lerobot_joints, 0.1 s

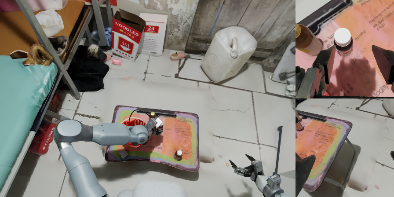R joints -133 50 110 121 53 -33 -51, 303 -457 289, 76 31 -57, 37 -93 -1, 101. L joints 143 55 -90 -112 -115 18 -34, 499 -29 147, 47 -40 -78, -65 -76 0, 51. Camera 57 42 1304, 49 2 -87, 8 -100 2
{"right_j1.pos": -133.4, "right_j2.pos": 50.1, "right_j3.pos": 110.0, "right_j4.pos": 121.0, "right_j5.pos": 52.6, "right_j6.pos": -33.1, "right_j7.pos": -51.2, "right_grip.pos": 100, "left_j1.pos": 143.3, "left_j2.pos": 54.5, "left_j3.pos": -90.1, "left_j4.pos": -112.4, "left_j5.pos": -115.3, "left_j6.pos": 18.0, "left_j7.pos": -33.6, "left_grip.pos": 50}

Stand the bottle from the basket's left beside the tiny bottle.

{"right_j1.pos": -133.4, "right_j2.pos": 50.1, "right_j3.pos": 110.0, "right_j4.pos": 121.0, "right_j5.pos": 52.6, "right_j6.pos": -33.1, "right_j7.pos": -51.2, "right_grip.pos": 100, "left_j1.pos": 143.6, "left_j2.pos": 53.6, "left_j3.pos": -89.6, "left_j4.pos": -112.2, "left_j5.pos": -114.0, "left_j6.pos": 17.4, "left_j7.pos": -32.7, "left_grip.pos": 51}
